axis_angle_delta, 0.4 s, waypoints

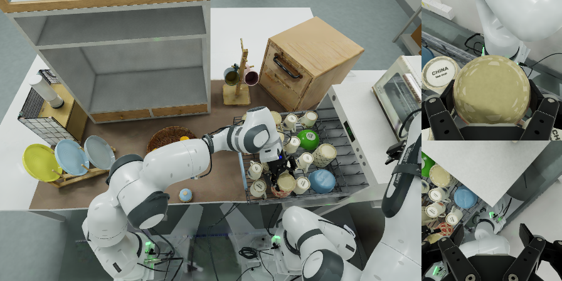R 136 -585 431, -1 0 -100, -73 -68 1, 88. L 183 -300 205, -59 -39 -70, -52 85 -3, 80. Camera -89 18 1090, 49 -2 -87, -5 -100 0

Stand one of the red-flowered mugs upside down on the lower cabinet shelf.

right position: 0.0 -0.1 0.1; rotation: 0.37 -0.29 -0.88 0.5
left position: 0.2 0.4 1.4; rotation: 0.73 0.08 0.67 2.5; gripper: 3.9
